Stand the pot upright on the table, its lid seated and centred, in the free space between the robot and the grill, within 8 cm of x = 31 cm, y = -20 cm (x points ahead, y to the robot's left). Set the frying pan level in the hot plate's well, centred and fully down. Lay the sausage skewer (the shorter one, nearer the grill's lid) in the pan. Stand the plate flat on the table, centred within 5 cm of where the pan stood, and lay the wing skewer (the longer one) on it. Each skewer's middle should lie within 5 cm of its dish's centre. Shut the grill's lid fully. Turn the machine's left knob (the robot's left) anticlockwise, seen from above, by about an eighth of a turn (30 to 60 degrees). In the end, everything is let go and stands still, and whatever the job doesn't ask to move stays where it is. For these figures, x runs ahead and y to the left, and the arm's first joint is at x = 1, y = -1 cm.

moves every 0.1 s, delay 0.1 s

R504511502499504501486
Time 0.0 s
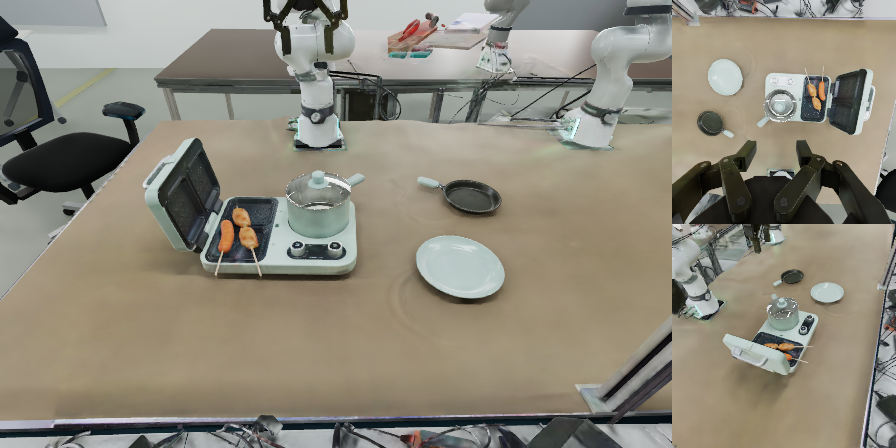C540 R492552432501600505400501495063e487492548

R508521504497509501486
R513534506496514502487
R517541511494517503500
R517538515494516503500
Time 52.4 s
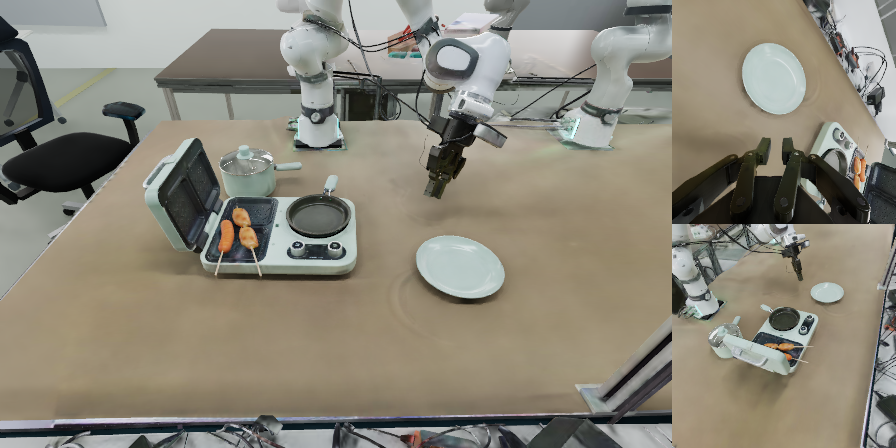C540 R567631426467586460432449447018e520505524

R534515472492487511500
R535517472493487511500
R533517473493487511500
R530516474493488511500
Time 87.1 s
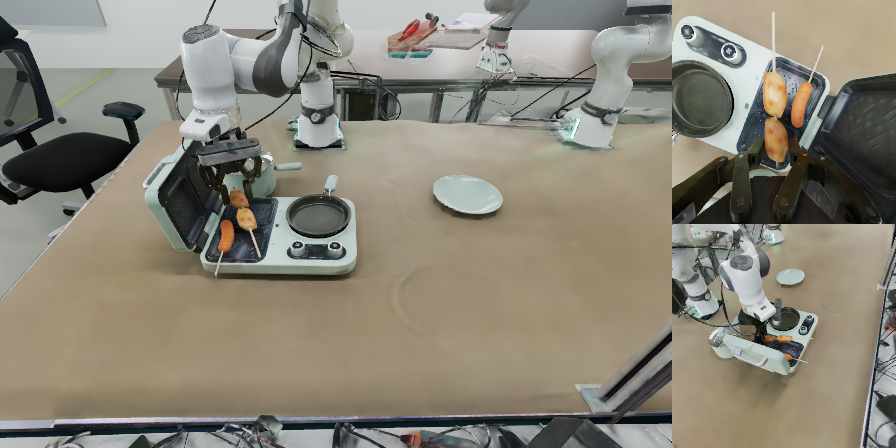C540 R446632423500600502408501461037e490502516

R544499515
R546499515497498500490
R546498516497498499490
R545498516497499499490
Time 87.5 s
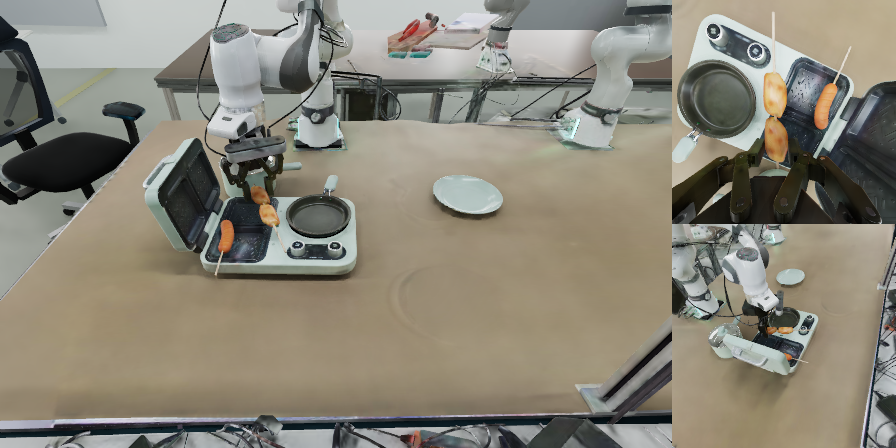C540 R460632427500600503409501459037e491499522

R544498515497499499490
R530498510497499499490
R531498509497499499490
R533498509497499500490
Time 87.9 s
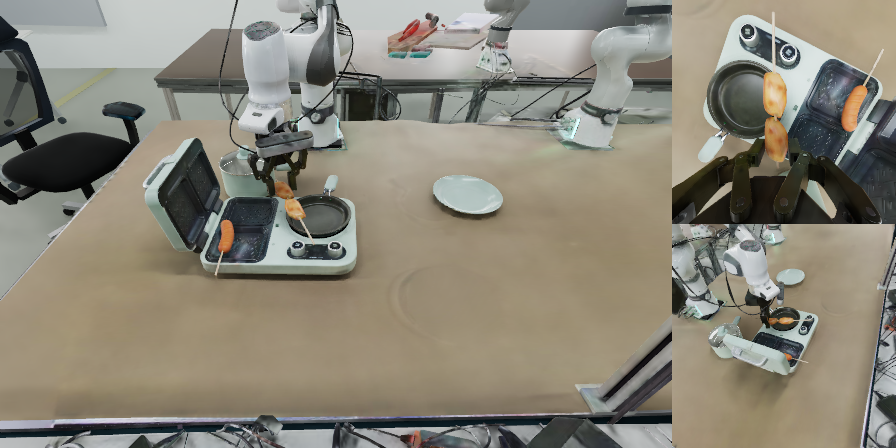C540 R472632432500600503409501458037e491496528

R539498510496499500490
R533498506496500500490
R536497507497499499490
R537497508497499499490
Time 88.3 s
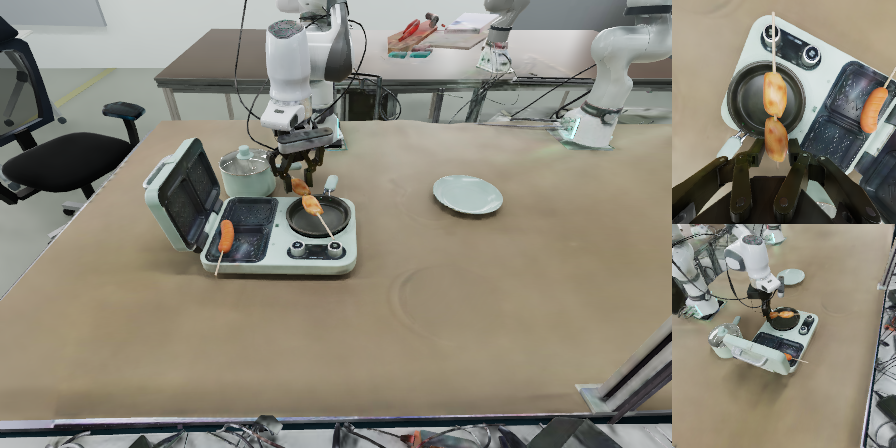C540 R483632437500600502410501457037e490495533

R541497510497499499490
R532497506497500499490
R534497507497500499490
R535497507497499499490
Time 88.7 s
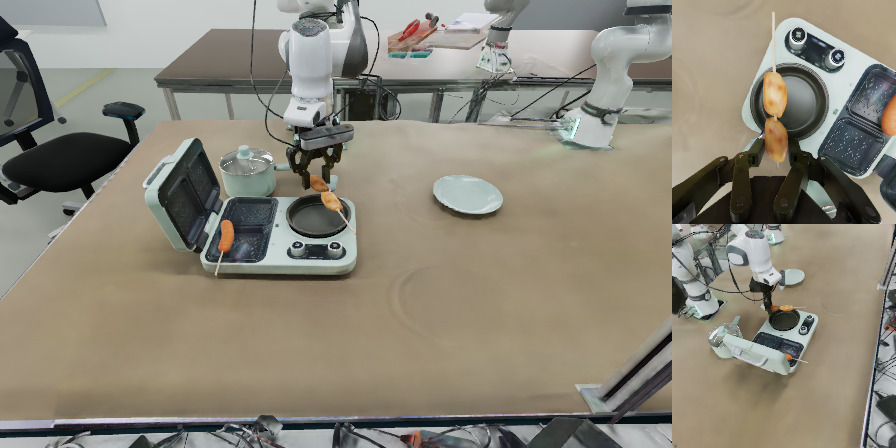C540 R493632440500600502410501456037e489494536

R541497509497499499490
R533497506497499499490
R535497507497500499490
R536497508497500499490
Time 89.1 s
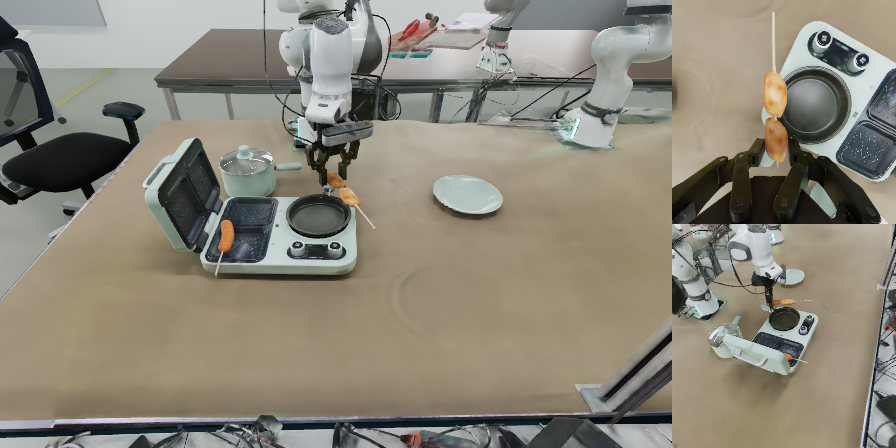C540 R505632445500600502411501455037e489493539

R541497509497500499490
R532497506497499499490
R534498507497499499490
R536498507497499499490
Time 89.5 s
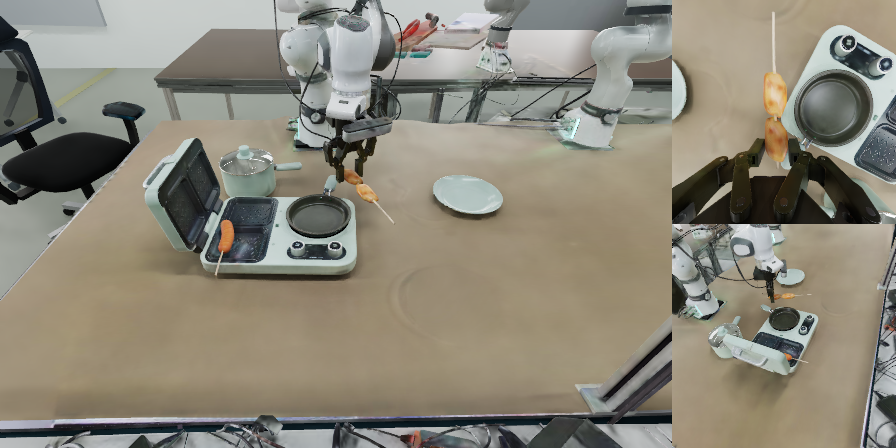C540 R516632449500600501411501454037e490493541

R541498509
R533498506
R535499507
R536500507
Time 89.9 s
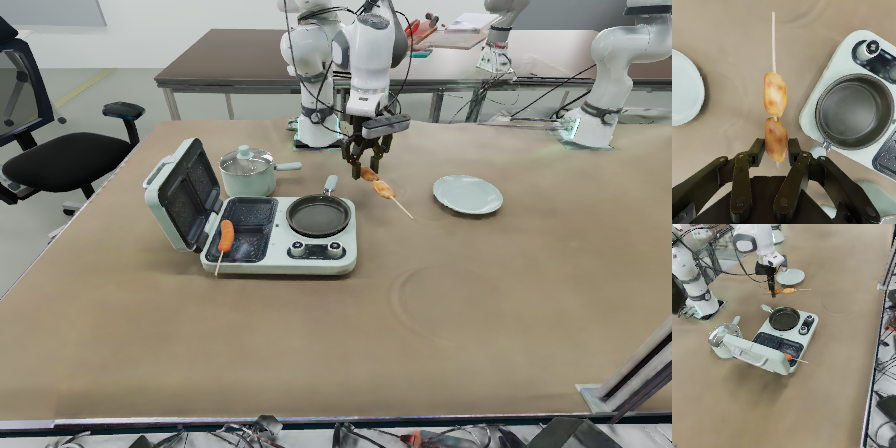C540 R527632452500600501412501453037e491493542

R542501509498499499490
R534501506
R536503506
R538505506
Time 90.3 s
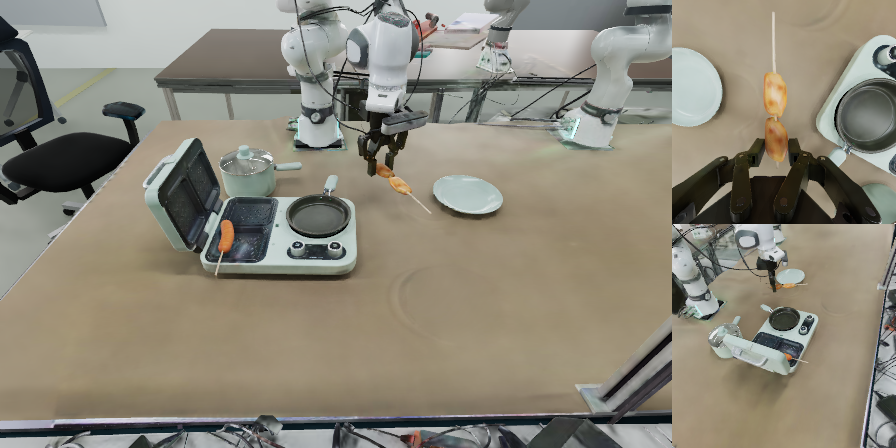C540 R537631456500600500412500452037e493492542

R543507508498500499490
R535507504
R538510505
R540513504
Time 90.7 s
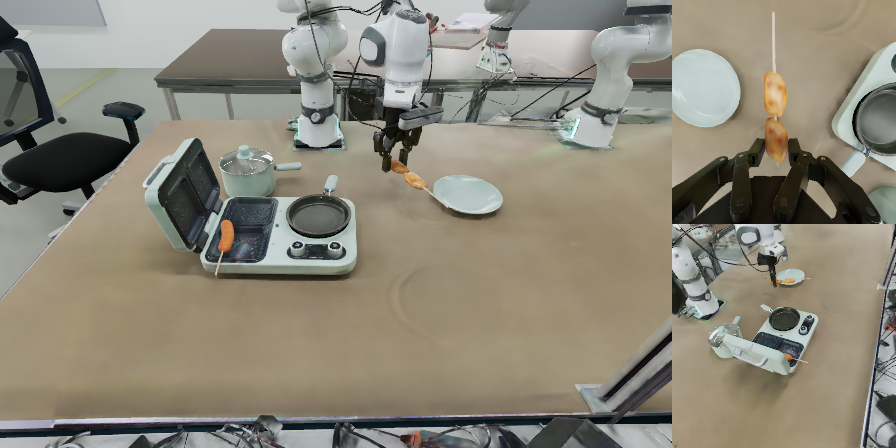C540 R547631461501600499413500451037e495492543

R546516505499500499490
R539515501
R542516501
R545516501
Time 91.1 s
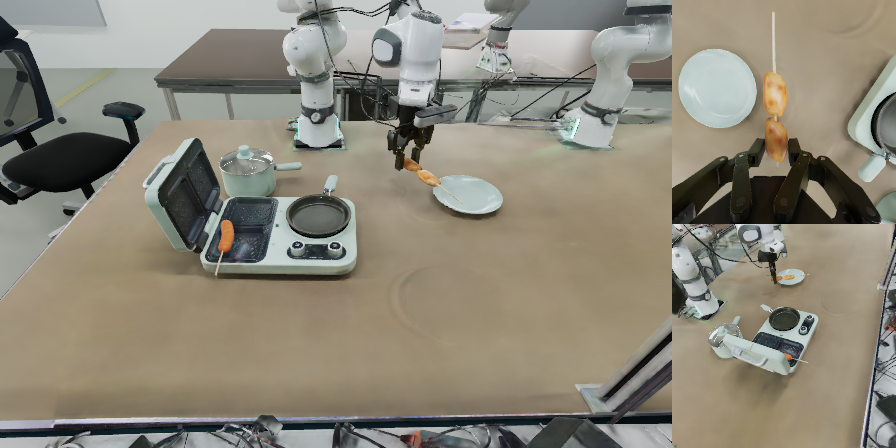C540 R557632465501600497414499449037e498493543

R551516503
R544515501
R546517502501501499490
R548518503
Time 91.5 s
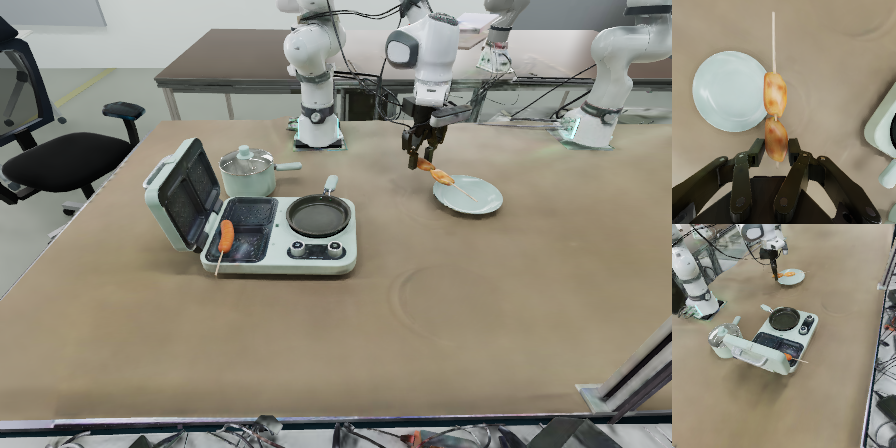C540 R567634469500600497414499449037e503494541

R553518505501501498490
R545517503
R546518504
R548520505501501498490
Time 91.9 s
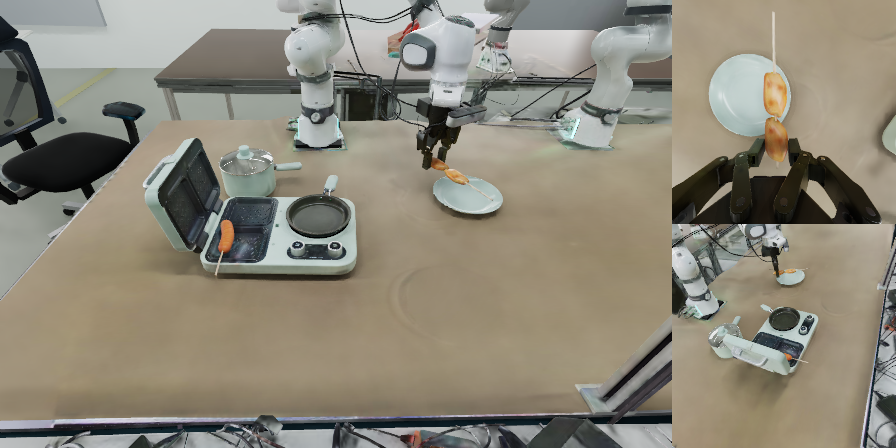C540 R578636472500600496415498448037e509495540

R548519505
R545525505
R539530503
R532530500e531518480
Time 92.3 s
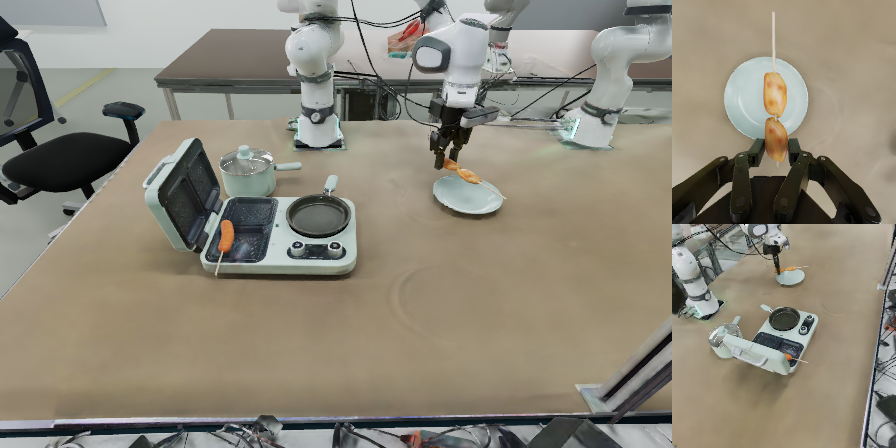C540 R588638475501600496415498447037e514497539

R524531497e528517480
R518530495
R514528493
R512525492
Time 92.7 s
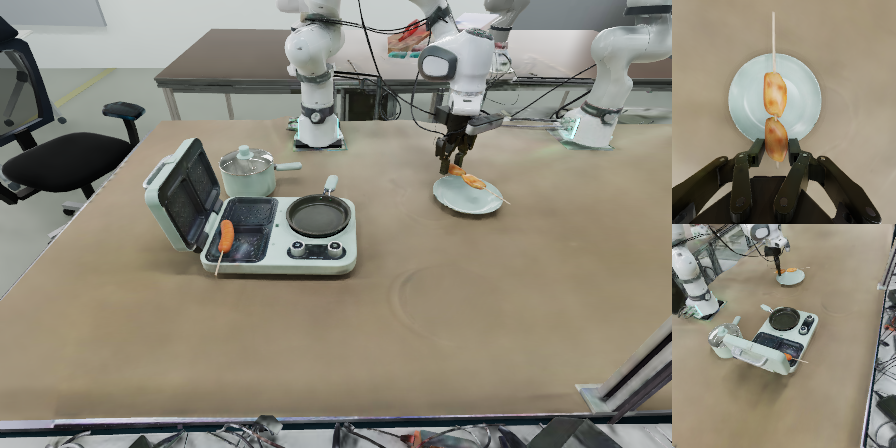C540 R592644477501600496415499447037e519500536

R512523494
R512522494
R512522495
R512523495
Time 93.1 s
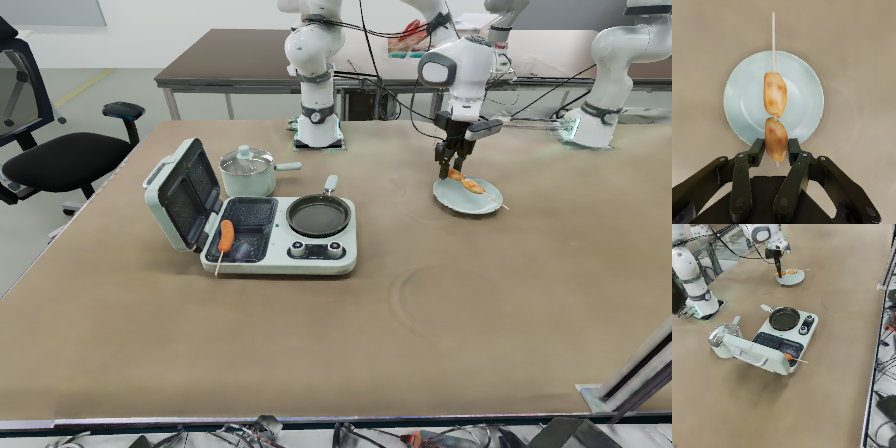C540 R592647476501600496415498447037e522501535

R512520495
R512518495
R512515495
R512513495
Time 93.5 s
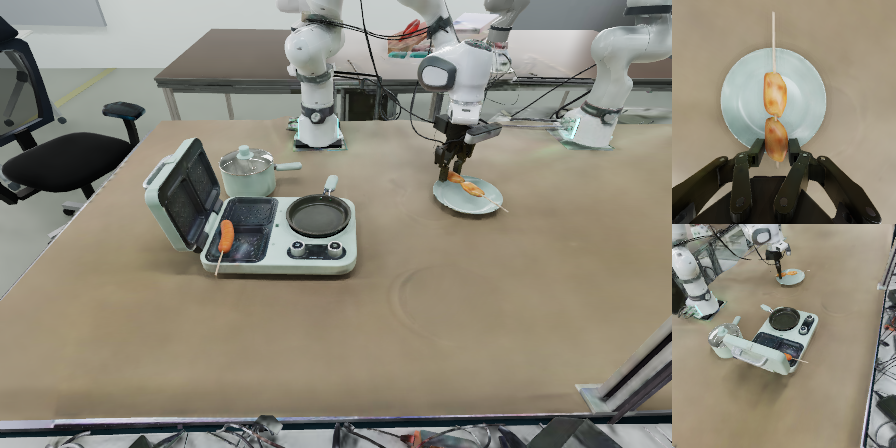C540 R592649476500600496415498447037e523502534

R511513495
R511513496
R509513496
R508511497
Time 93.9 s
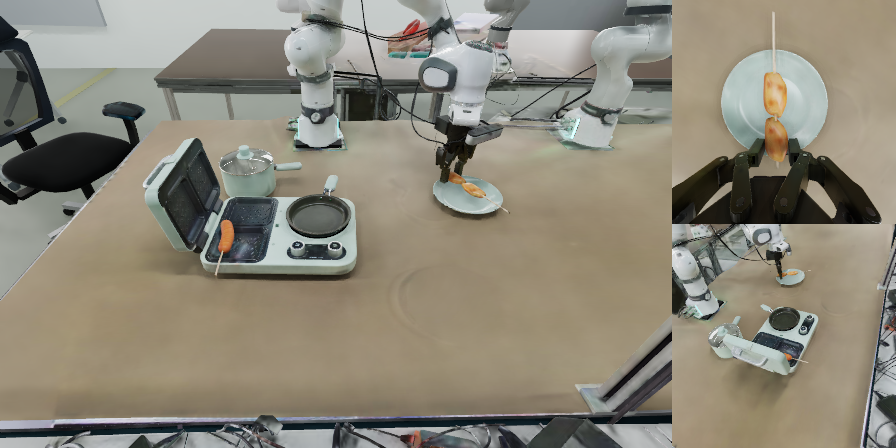C540 R593650475501600496415498447037e524503533

R508510498
R507509499
R507509499
R507509499
R507509499
R507509499
R507509499
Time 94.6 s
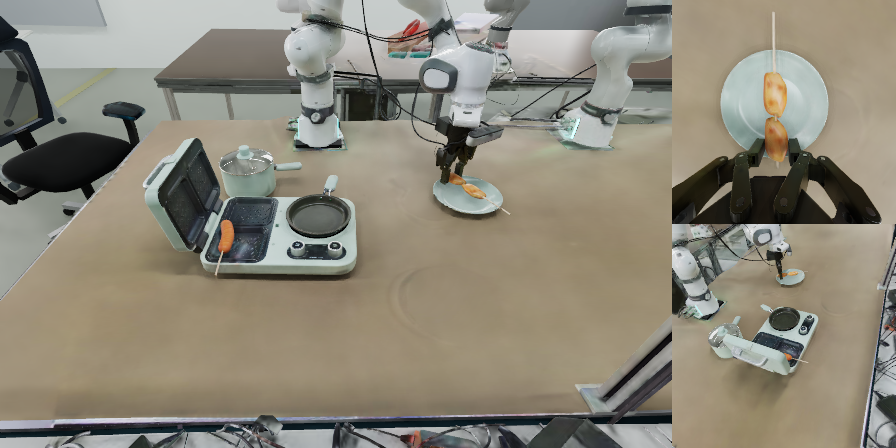C540 R594650475501600496415499448037e524503533

R505508498
R504506498
R502504498
hold
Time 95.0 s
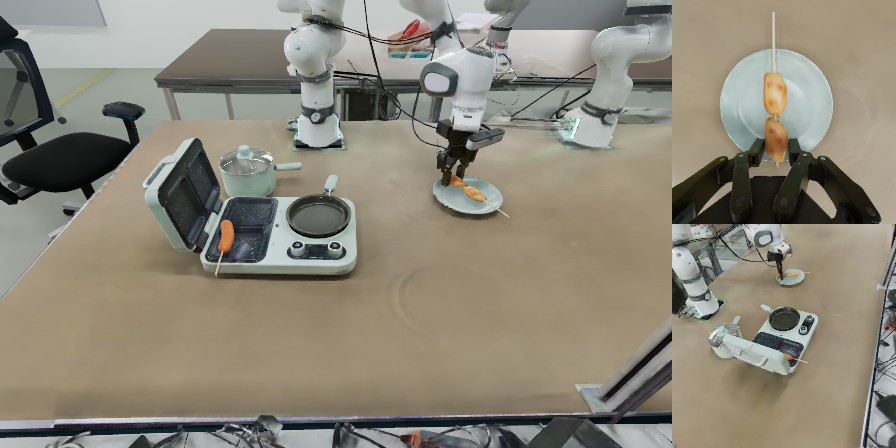C540 R595652475502600497414500449037e526504532

hold
hold
hold
hold
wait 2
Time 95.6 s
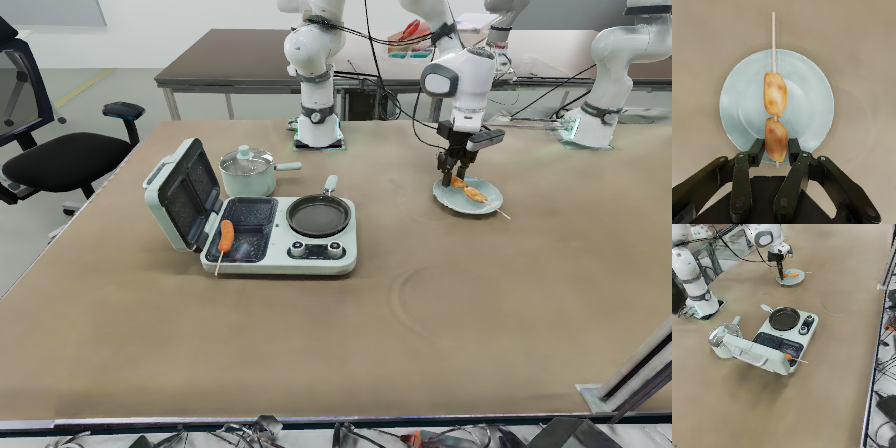C540 R595653475502600497414500450037e526505531

hold
hold
hold
hold
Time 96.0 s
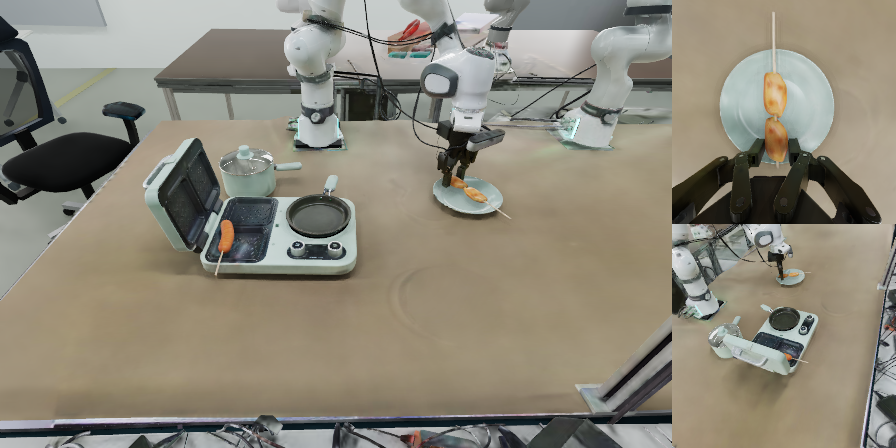C540 R595653475502600497414500449037e526505531

R500499501500499500516
R500499501500499500516
R499499501500500500516
R499499500500500500512
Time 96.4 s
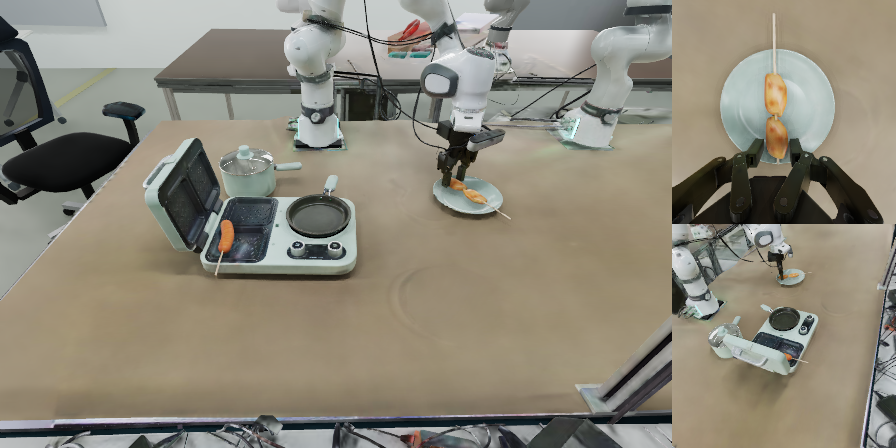C540 R595653475502600497415500448046e526505531

hold
hold
hold
hold
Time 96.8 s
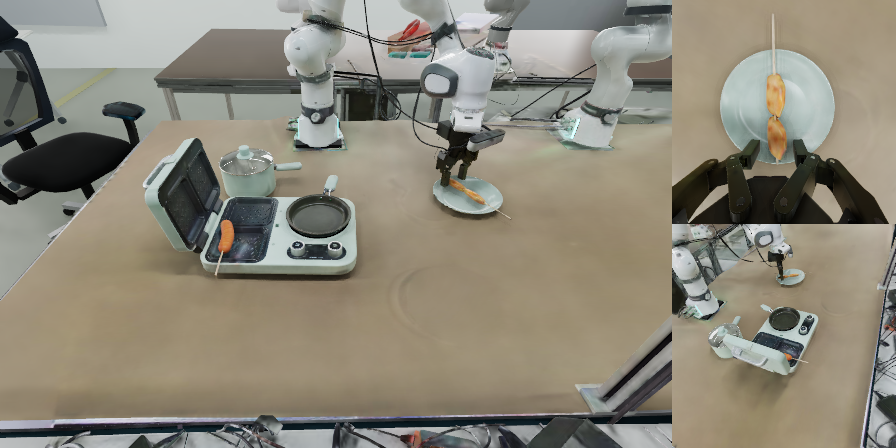C540 R595653475502600497415500448053e526505531

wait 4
R499485501
R499471501
R495457499
R489448499
R476452494500501502500
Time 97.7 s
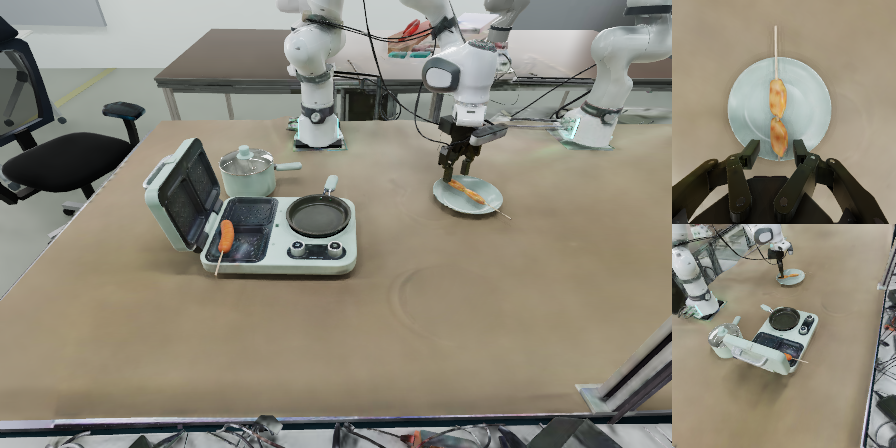C540 R596647474503600497414501448053e523503533

R464460488500502503500
R452475484500503504500
R445486482500503505500
R443492482499502505500
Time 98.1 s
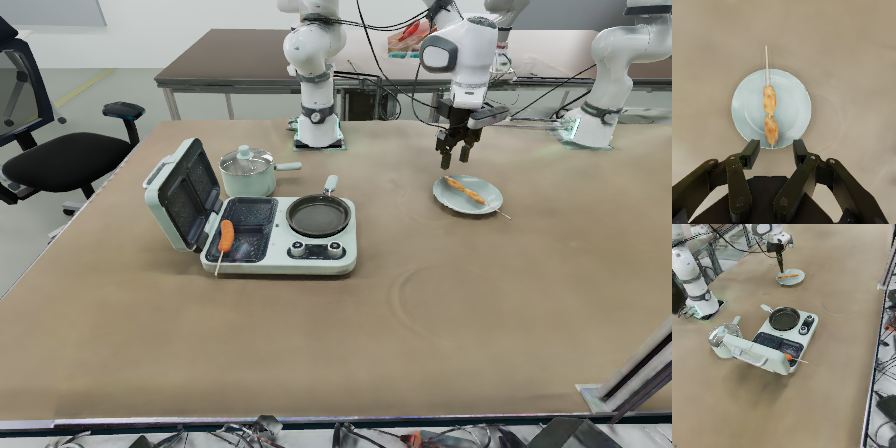C540 R590635470503600498413502451053e515498536

R456496488499501504500
R457495489499501504500
R456493488499501504500
R451491485499502505500
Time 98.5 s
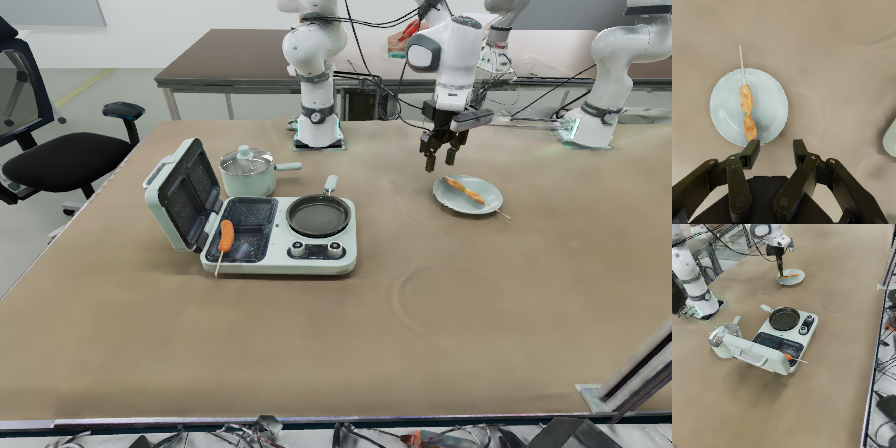C540 R578634465502600498412501453053e510497537

R458491488499501504500
R456490488499501504500
R454490487499501504500
R449490486499502505500
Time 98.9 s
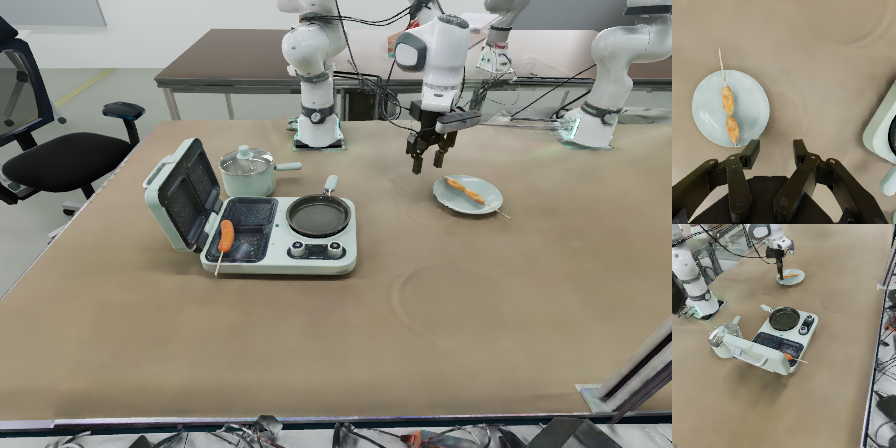C540 R568633459500600498410499455053e507496537

R458492490499501504500
R457491489499501504500
R456491489499501504500
R451491486500502505500
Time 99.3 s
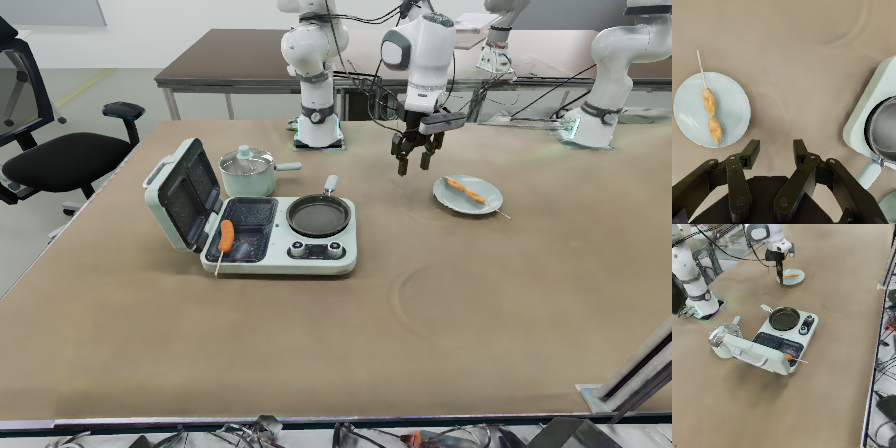C540 R557631454499600498409498458053e503495537

R458492490500501504500
R457491489500501504500
R456491488499501504500
R451491486499502505500
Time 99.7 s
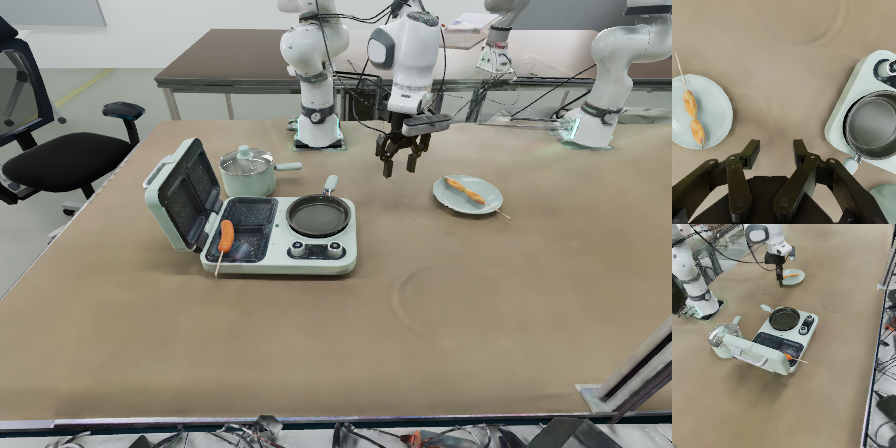C540 R546630449497600498408497460053e500494537

R459492490500501504500
R458492490500502504500
R457492489500502504500
R452491485500502505500
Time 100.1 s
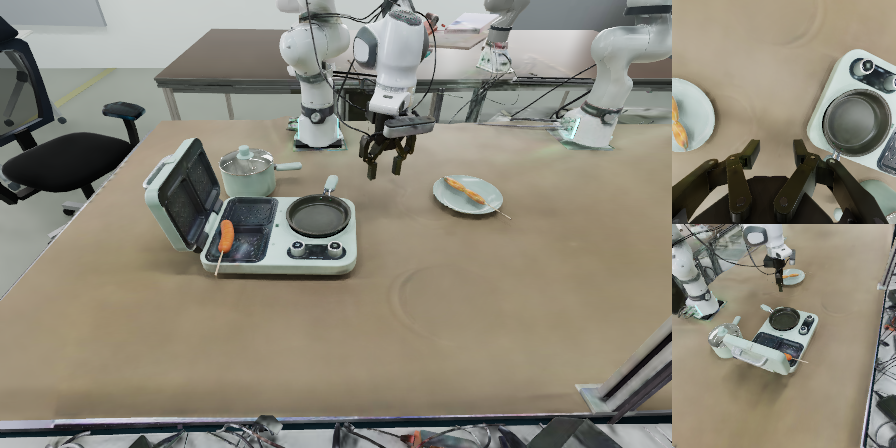C540 R536629444496600498407496463053e498494537

R460492489500501505500
R459491487500501505500
R458491485500501505500
R454490482500502505500
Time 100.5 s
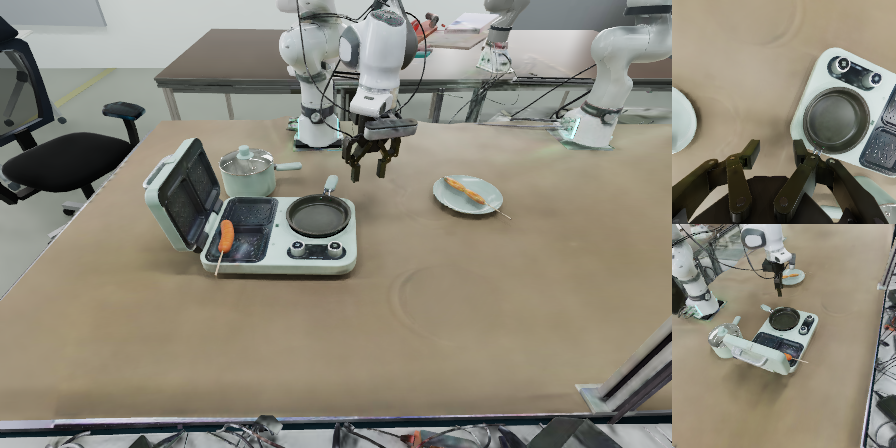C540 R525628440495600498406494465053e496494537

R461492485500501505500
R459493484500502505500
R457495483501502505500
R453495480501502506500
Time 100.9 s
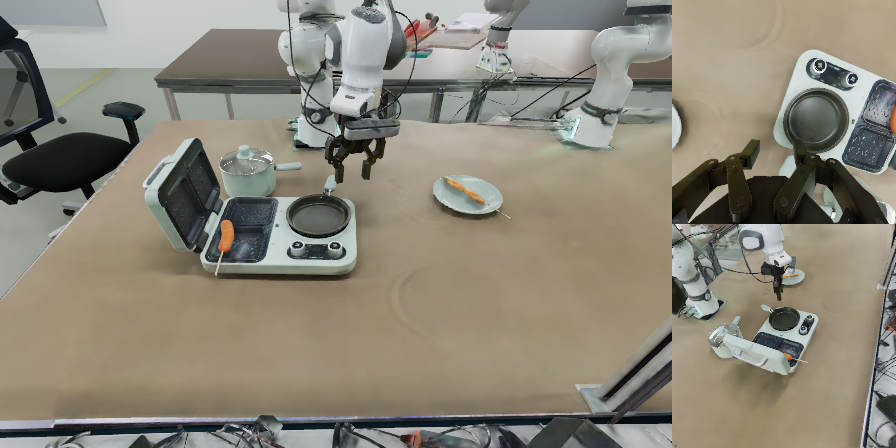C540 R515626436494600497406494468053e494494536

R460497483501501506500
R459499480501501506500
R457501479501502507500
R452502476501502507500
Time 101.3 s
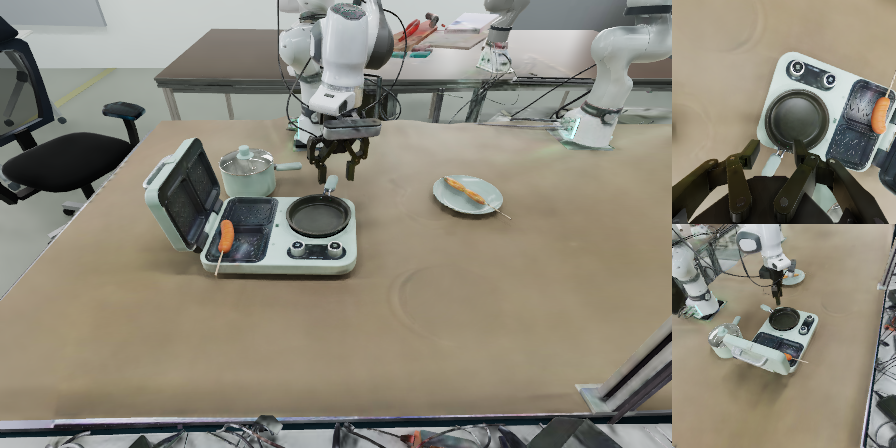C540 R504624431493600497405493470053e493494535

R460503480502502506500
R458503479502502506500
R458502478502502506500
R454502476502503506500
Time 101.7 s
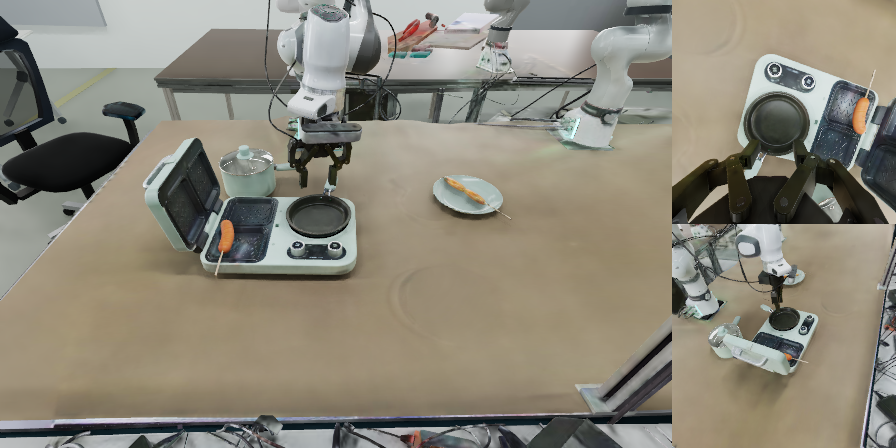C540 R493624426491600497405490472053e493495532

R463502481502503505500
R462503480502503504500
R461503479503503504500
R457502476503503504500
